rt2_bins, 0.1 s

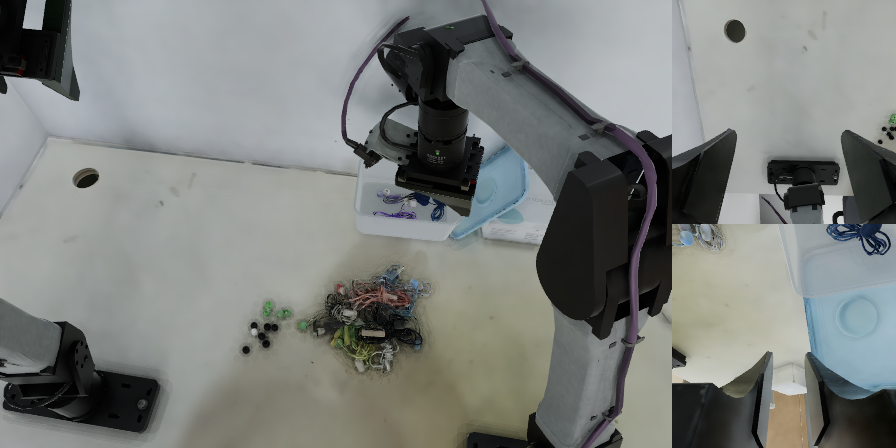R 314 -171 145, 1 -13 -99, 98 -18 3, 26. L 280 359 313, 48 1 -88, 2 -100 0, 87. Camera -107 -58 715, 53 8 -85, 16 -99 0

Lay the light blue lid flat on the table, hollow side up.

0 129 128 124 126 131 134 190 128 128 128 128 128 128 0
